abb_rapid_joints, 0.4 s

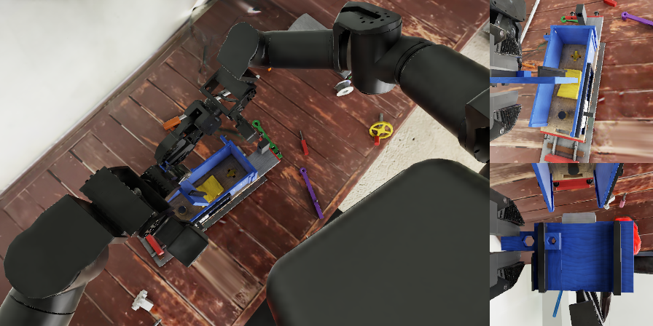R joints -56 -30 74 -52 56 -58 -25, 456 17 234, 5 97 -25, 12 24 96, 18. L joints -75 48 -85 -119 -26 -19 -71, 378 44 304, 15 -26 -95, 5 96 -26, 26. Camera 180 48 953, 18 -20 -96, -75 -66 0
T_ROB_R: MoveAbsJ [-55.7,-29.8,73.6,-51.7,56.1,-57.7,-24.5], vmax, fine, tool0;
T_ROB_R: g_MoveTo 18.0;
T_ROB_L: MoveAbsJ [-75.5,47.7,-85.1,-118.8,-26.3,-18.6,-70.7], vmax, fine, tool0;
T_ROB_L: g_MoveTo 25.9;

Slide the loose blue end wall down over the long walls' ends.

T_ROB_R: g_MoveTo 0.0;
T_ROB_L: MoveAbsJ [-74.3,46.4,-86.0,-117.2,-28.0,-18.5,-69.5], vmax, fine, tool0;
T_ROB_L: g_MoveTo 25.7;
